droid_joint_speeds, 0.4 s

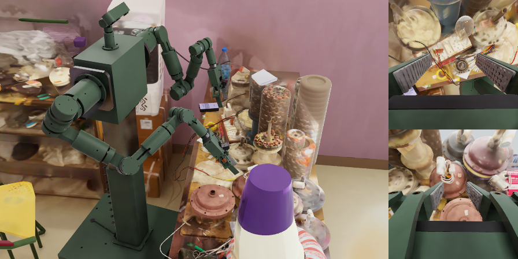R joints 145 -104 35 72 17 -83 -143, 587 -57 201, 55 24 -80, 40 -92 0, 49. L joints -109 -87 109 -139 -7 139 -24, 394 424 216, 30 -3 -95, -1 -100 3, 85. Camera 910 -1475 1389, -28 78 -56, 94 34 0

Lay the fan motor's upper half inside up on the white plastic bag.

[0.00, 0.00, 0.01, -0.14, 0.04, 0.02, 0.00, 0.40, 0.00, 0.00, 0.00, 0.00, 0.00, 0.00, 0.00, 0.00]
